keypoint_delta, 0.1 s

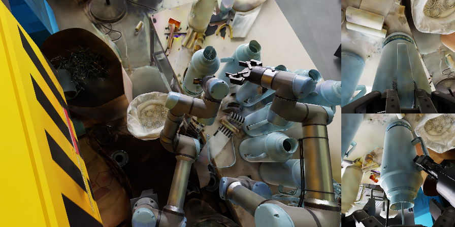R 357 767 422, -49 67 56, -76 0 -65, 87. L 258 930 432, 3 86 52, -100 -1 7, 22. Camera 1782, 8 96 25, 100 -9 0

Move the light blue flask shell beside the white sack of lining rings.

R500500500 L501505499523500499479499502
